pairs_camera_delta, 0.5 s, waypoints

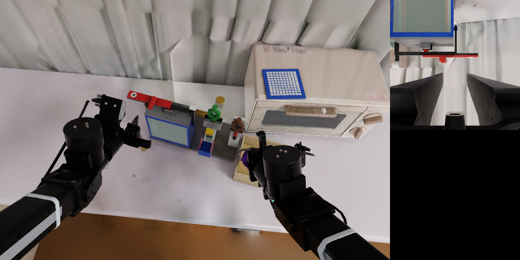R 137 52 703, -17 -39 91, -16 -90 -41, 7. L -160 -29 705, 27 -55 79, -96 -26 14, 34. Camera 822, 0 -48 -87

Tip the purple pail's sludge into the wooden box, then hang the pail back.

R: position x=+20 y=-29 z=+26 rotation rx=+19.5 ry=+15.9 rz=-23.1 grip=-7 | L: position x=+0 y=+0 z=+0 rotation rx=+0.0 ry=-0.1 rz=-0.1 grip=+1
